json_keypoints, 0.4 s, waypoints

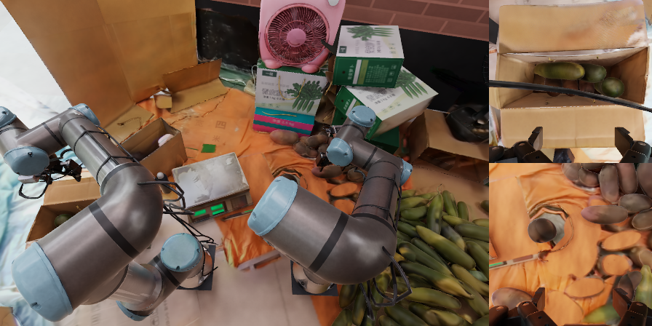R 360 -299 337, 0 0 -100, 9 -100 0, 83. L 213 655 421, 0 0 -100, -16 99 0, 88. Camera -195 43 1211, 54 0 -84, 4 -100 2
{"right": {"points": [359.3, -299.8, 456.8, 355.0, -248.0, 337.0, 364.1, -350.5, 336.6]}, "left": {"points": [212.8, 655.4, 541.3, 204.1, 708.2, 421.2, 221.8, 602.1, 421.4]}}

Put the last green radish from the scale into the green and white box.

{"done": true}
